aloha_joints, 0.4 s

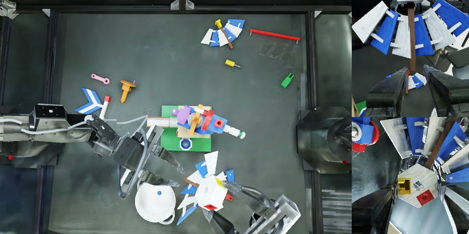R joints 45 -1 23 -84 84 -86, -102 -69 306, 64 76 -14, -75 58 -31, 50. L joints 4 -1 41 52 -43 -48, -87 -1 208, -48 -86 -18, -88 45 16, 21. Camera 2 -4 694, 9 2 -100, 1 -100 -2
[0.071, -0.016, 0.719, 0.913, -0.742, -0.830, 0.34, 0.792, -0.014, 0.409, -1.465, 1.461, -1.493, 0.83]

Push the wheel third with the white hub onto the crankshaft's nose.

[0.113, -0.066, 0.773, 0.955, -0.765, -0.859, 0.35, 0.792, -0.014, 0.409, -1.465, 1.461, -1.493, 0.13]
